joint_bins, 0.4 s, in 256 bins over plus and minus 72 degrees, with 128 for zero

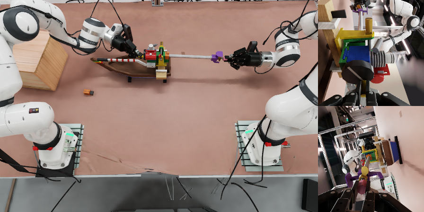R joints -16 28 -2 -139 75 84 -61, 391 -368 157, 4 100 3, -30 4 -95, 17. L joints 10 54 -33 -100 -56 95 50, 409 97 175, -61 -79 4, 3 3 100, 12. Camera -225 8 1027, 37 -1 -93, -2 -100 0

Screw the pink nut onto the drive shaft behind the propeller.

128 129 128 129 128 127 127 0 128 128 128 128 128 128 128 0
